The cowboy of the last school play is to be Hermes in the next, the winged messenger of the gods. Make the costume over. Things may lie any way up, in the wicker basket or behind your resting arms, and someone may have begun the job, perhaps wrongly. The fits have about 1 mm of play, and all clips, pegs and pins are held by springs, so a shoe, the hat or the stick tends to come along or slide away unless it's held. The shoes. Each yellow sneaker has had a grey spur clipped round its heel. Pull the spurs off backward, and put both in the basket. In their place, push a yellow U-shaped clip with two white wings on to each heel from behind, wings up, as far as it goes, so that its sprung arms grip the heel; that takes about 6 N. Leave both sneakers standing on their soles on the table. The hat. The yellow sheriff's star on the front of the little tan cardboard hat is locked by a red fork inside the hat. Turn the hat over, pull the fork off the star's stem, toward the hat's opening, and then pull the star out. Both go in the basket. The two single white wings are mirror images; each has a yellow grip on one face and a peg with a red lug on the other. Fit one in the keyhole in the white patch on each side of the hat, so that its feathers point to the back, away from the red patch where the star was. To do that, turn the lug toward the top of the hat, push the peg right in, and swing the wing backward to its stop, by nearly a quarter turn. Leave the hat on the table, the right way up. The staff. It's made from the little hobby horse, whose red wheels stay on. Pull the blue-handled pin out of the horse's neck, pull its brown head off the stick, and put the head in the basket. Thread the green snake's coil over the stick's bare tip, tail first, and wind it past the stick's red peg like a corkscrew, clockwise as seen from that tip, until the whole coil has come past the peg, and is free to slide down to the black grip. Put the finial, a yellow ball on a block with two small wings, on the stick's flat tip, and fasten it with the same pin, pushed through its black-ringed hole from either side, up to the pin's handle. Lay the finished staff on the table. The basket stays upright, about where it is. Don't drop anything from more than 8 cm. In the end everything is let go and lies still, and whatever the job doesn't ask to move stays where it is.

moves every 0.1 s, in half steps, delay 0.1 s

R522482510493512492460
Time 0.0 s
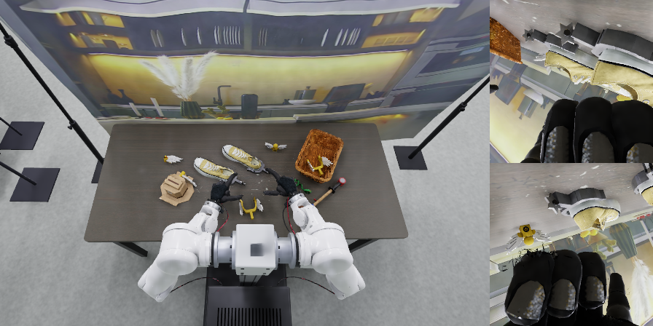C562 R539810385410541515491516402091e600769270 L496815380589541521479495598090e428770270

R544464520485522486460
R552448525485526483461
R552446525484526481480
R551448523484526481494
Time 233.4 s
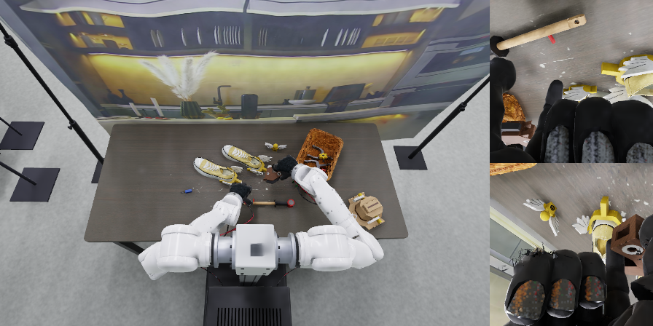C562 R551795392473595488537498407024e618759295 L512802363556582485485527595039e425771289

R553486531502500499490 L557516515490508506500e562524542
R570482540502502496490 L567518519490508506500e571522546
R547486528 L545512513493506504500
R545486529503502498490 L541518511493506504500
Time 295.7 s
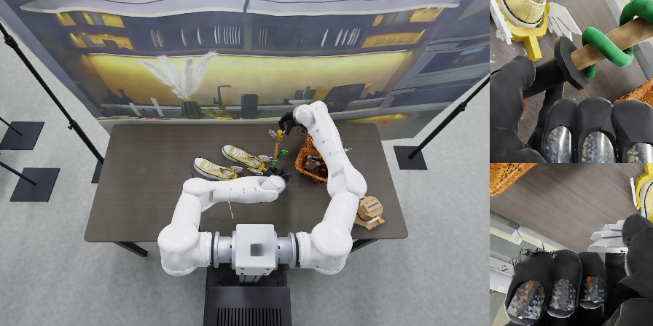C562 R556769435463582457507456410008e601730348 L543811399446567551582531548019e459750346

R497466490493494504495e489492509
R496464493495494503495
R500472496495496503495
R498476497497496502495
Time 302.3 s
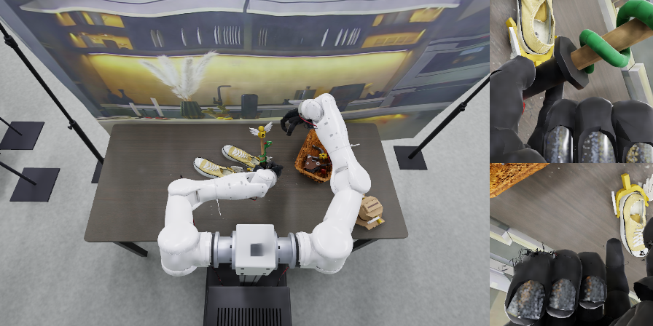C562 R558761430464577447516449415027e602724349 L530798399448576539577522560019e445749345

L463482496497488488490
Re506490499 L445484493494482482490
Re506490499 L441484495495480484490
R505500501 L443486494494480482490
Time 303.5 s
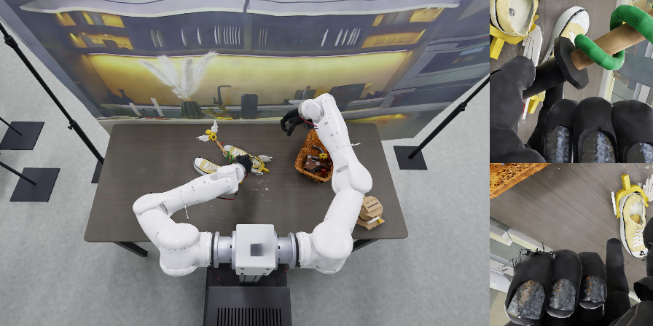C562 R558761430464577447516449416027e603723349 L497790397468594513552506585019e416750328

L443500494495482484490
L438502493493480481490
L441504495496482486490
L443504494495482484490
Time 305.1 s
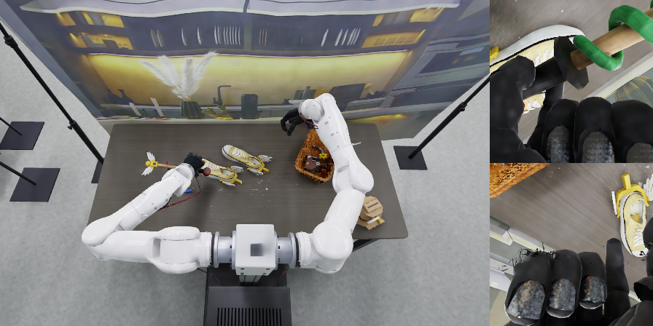C562 R558761430464577447516449415027e604722349 L449793394517598494499506600019e390728298

L434524495494478482490
L435524496494480485490
L441530495495482487490
L441538495495480484490
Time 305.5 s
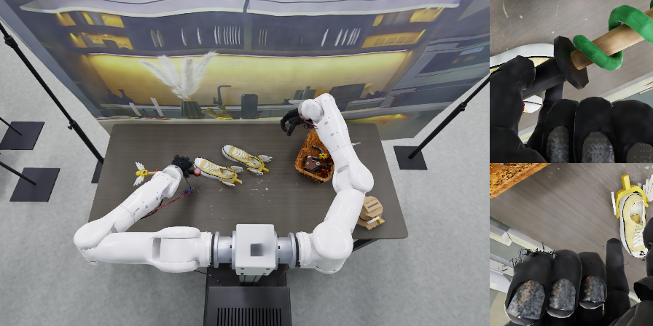C562 R558761430464577447516449416027e604722349 L437797394529596494487510599019e388722295

L438546493494480485490
L442554492495482487490
L449562493495484487490
L453566491495484487490
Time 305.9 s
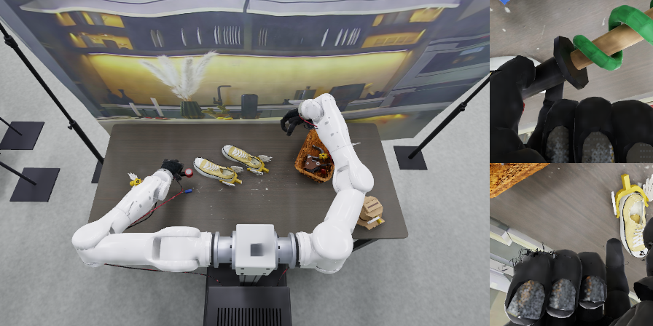C562 R558761430464577447516449416027e604722349 L426805394540592496475515596019e388722293

L467546491495490491490
L475546508497494495490e512544497
L477552528499494494490e520566507
L476544523497494495490
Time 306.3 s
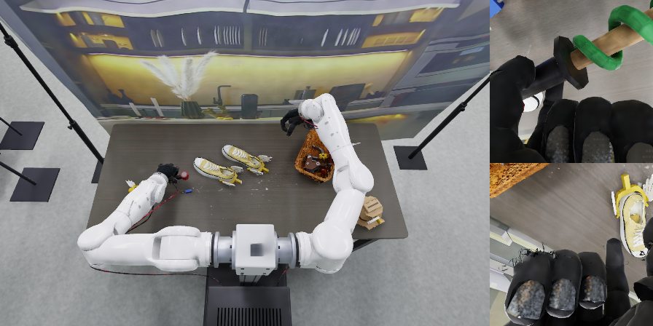C562 R558761430464577447516449416027e604722349 L420816394545589497470518594019e389729294

L476530535
L481528551
L483530554
L482524545
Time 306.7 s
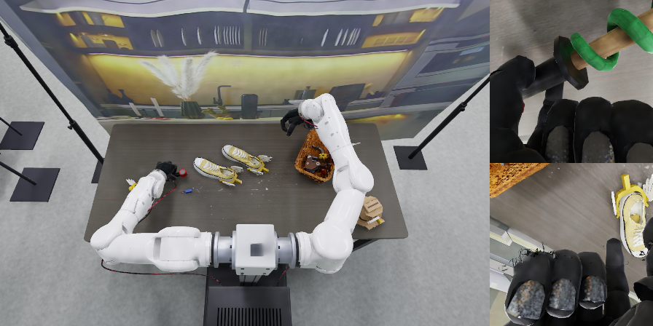C562 R558761430464577447516449416027e604722349 L416823402546589496469520593019e394739298

L487518529
L492518521
L494520517
L496518516
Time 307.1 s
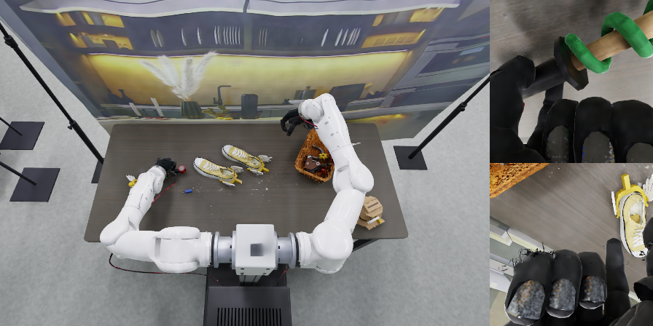C562 R558761430464577447516449416027e604722349 L413827409546589497469520593019e398744303

L495514515
L495512512
L499508505
L499508503
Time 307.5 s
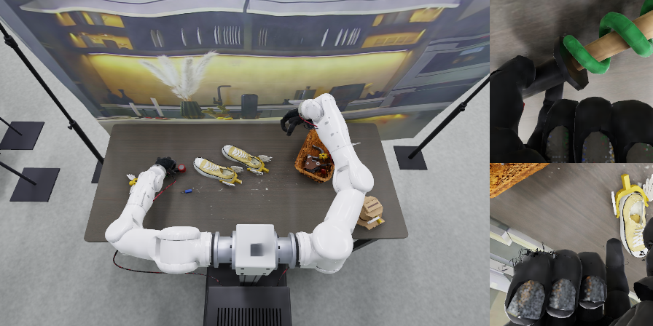C562 R558761430464577447516449416027e604722349 L412829411546589497469520593019e400747306

L500512504
L500516504
L501512502
L500506500502500499523
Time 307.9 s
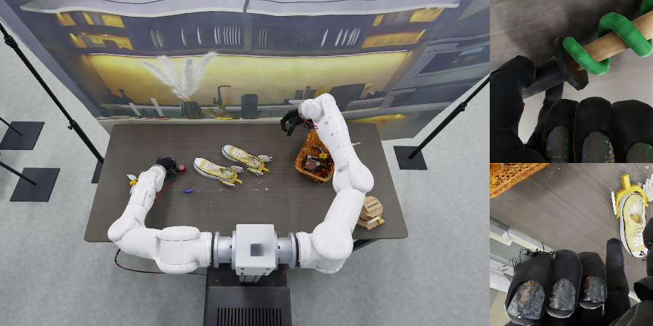C562 R558761430464577447516449416027e604722349 L412832412546589497469520593019e402748307

L500502500502500499523
L502504499500500500517
L501504497
L501504497
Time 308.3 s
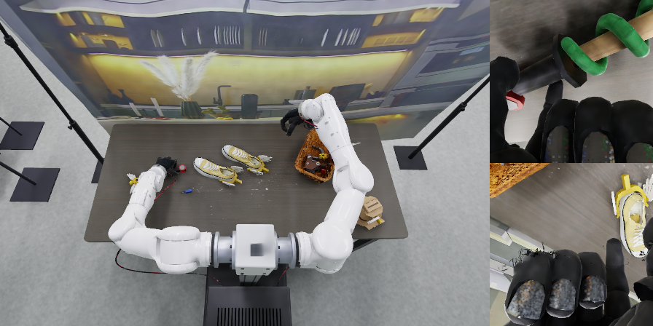C562 R558761430464577447516449416027e604722349 L412832413546589498469519593035e402748307

L501502497
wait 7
L487474498
L476446498499500503500
L473444502
L508454486502504515493
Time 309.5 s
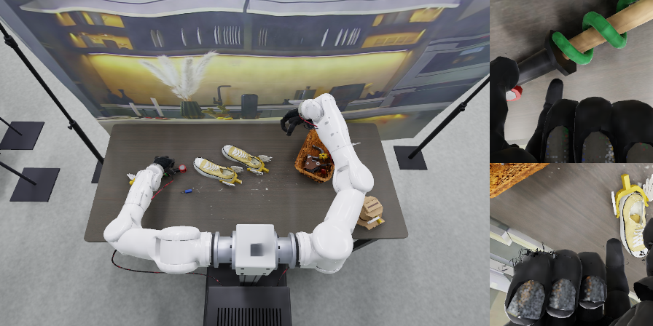C562 R558761430464577447516449415027e604722349 L409826412545589497468520593036e399745305

L536460467499508531493
L539474475499510519500
L545482474499510519500
L543480463499508531500
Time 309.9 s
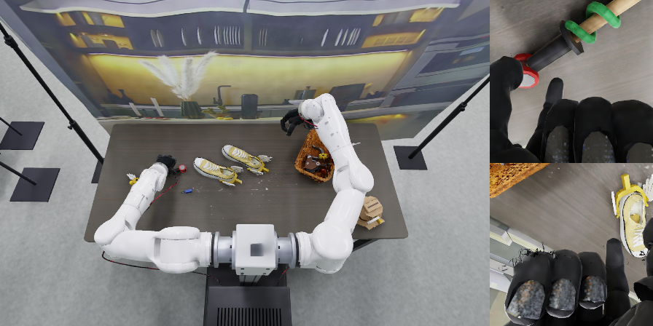C562 R558761430464577447516449415027e604722349 L413819407531595495469515594032e395739301

L565480457500510532500
L564488455499510533500
L564500455499512533500
L564506458499512533500
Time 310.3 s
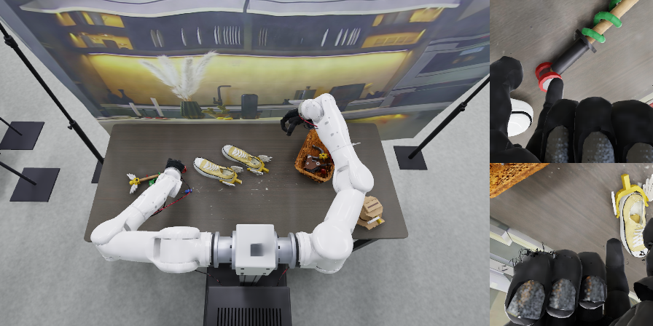C562 R558761430464577447516449416027e604722349 L423816399505600494471508595032e394737300

L560514460498510529500
L553516469500508523500
L543516475499506519500
L527510487499504510500
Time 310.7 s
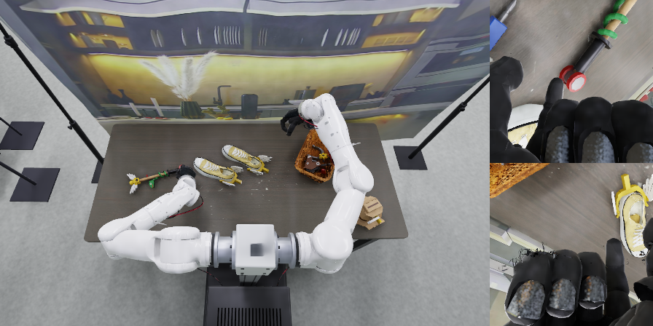C562 R558761430464577447516449415027e604722349 L432819391484598493475503597032e396742302

L520506491500502507500
L516506491502502511500
L523508489501504509500
L517506490500504507500
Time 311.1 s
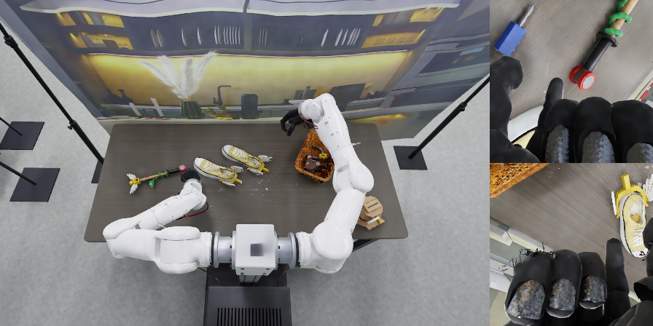C562 R558761430464577447516449415027e604722349 L436821389476597493477501597032e398745304

L515504494500502507500
L515504494500502507500
L516504495501502506500
L513504495501502506500
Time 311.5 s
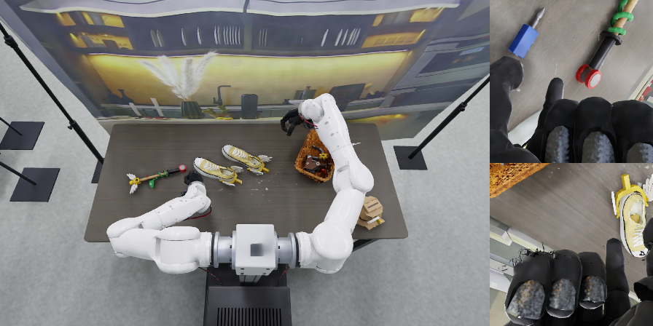C562 R558761430464577447516449415027e604722349 L439822387471595493478500598032e400747305

L510504497
hold
hold
hold
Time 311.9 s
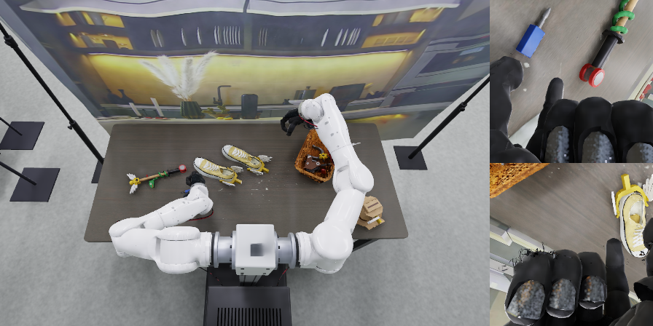C562 R558761430464577447516449415027e604722349 L440823386469595493479500598032e401748305

hold
L494518501
L488534500499498503500
L488534495
L494528497
L494524497
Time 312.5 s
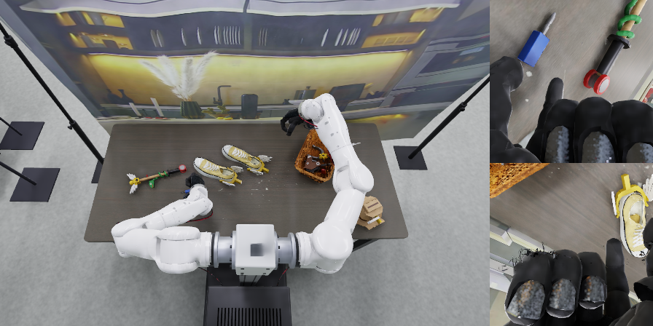C562 R558761430464577447516449415027e604722349 L438828386468594493478500598032e402750305

L493524495
L495520496
L495516496
L496516498
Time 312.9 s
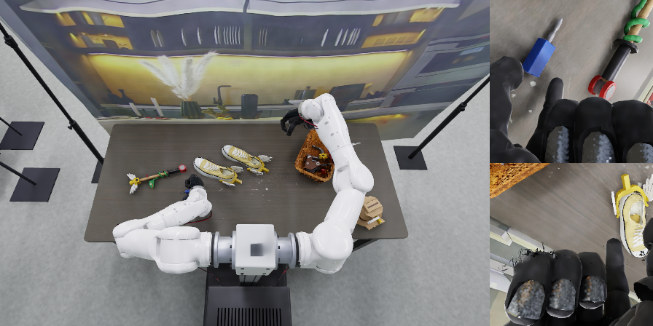C562 R558761430464577447516449415027e604722349 L437831386468594493478499598032e403751305

L498510497
L501510497499500498489
L501510497499500498489
L499510498500500500477
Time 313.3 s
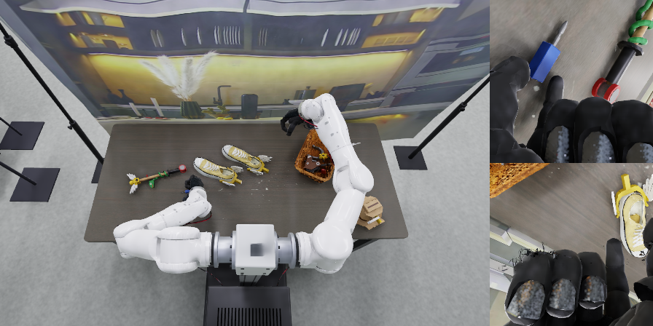C562 R558761430464577447516449415027e604722349 L437833385468595493478500598023e404752304

L500508500500500500481
L502506499500500500493
L501506497499500498493
L500506496497500499493
